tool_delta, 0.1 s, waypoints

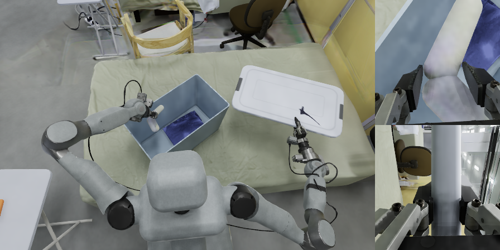R 578 1141 615, -8 0 100, 0 -100 0, 22. L -235 1183 670, 9 93 35, 98 -2 -20, 46. Camera 1530, -2 89 46, 100 2 0

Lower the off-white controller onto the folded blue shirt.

R500499501500500500478 L513546539496500510454
